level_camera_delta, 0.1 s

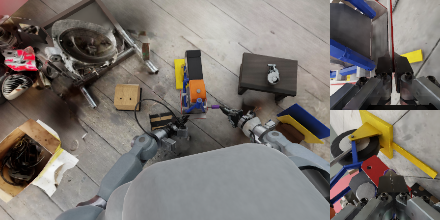R 267 1063 278, -57 51 64, 2 79 -62, 0. L 112 1080 237, 64 53 55, 4 69 -72, 4. Camera 1203, 0 97 24, 100 0 0

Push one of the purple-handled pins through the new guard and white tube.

R490499499500500500500 L500500500500500500496
